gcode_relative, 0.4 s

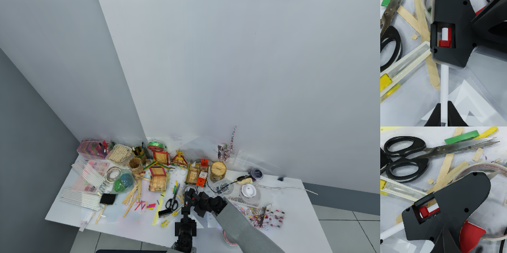R 464 76 46, 30 59 -75, 89 -46 0, 0. L 393 109 19, 70 3 -72, 3 -100 -1, 6. Base. Camera 157 60 1002, 67 4 -74, 3 -100 -2

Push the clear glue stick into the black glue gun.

T2 G91 G1 X10.2 Y0.7 Z1.9 A0.0 B0.0 C0.0 S2.0
